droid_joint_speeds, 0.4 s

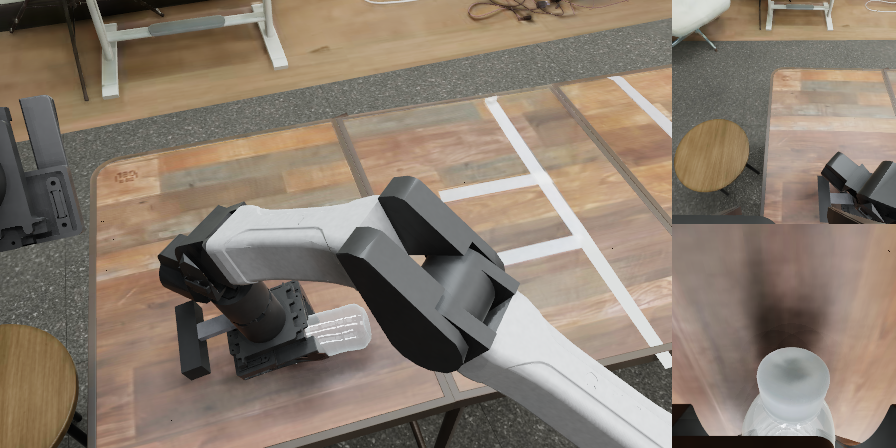R joints 44 159 127 -68 13 -44, 358 4 31, 3 -28 -96, 100 -1 4, 49. L joints 1 72 72 -42 0 -1, 333 251 355, 74 0 -67, 1 -100 1, 74. Camera -28 86 716, 63 -17 -76, -27 -96 0

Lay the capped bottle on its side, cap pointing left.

[0.00, 0.04, 0.00, 0.03, 0.00, 0.00, 0.55, 0.00, 0.00, 0.00, 0.00, 0.00, 0.00, 0.00]
